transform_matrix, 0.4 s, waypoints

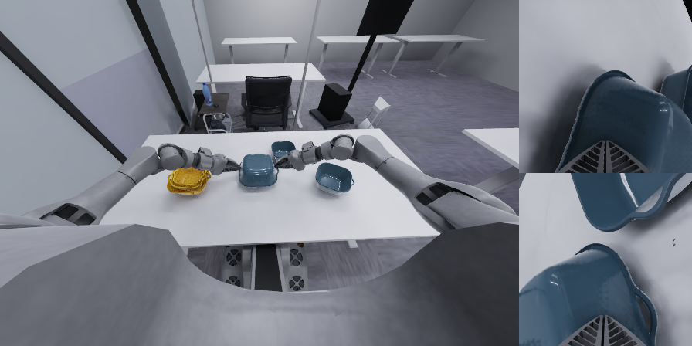R 419 -64 88, 33 66 -67, -26 -62 -74, 0. L 406 140 88, 42 -62 -66, 35 -56 75, 0. Base. Head 0 51. Camera -113 25 672, 63 0 -77, 0 -100 -1
right matrix: 0.906 -0.262 0.332 0.419 -0.421 -0.621 0.660 -0.064 0.033 -0.738 -0.674 0.088; gripper: 0.000
left matrix: 0.836 0.349 0.423 0.406 0.548 -0.562 -0.619 0.140 0.022 0.750 -0.662 0.088; gripper: 0.000
base: 0.000 0.000 0.000
head: 0.000 0.883

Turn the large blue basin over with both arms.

right matrix: 0.904 -0.248 0.347 0.416 -0.423 -0.629 0.652 -0.064 0.056 -0.737 -0.674 0.062
left matrix: 0.832 0.335 0.441 0.401 0.553 -0.555 -0.621 0.139 0.037 0.761 -0.647 0.058
head: 0.000 0.881
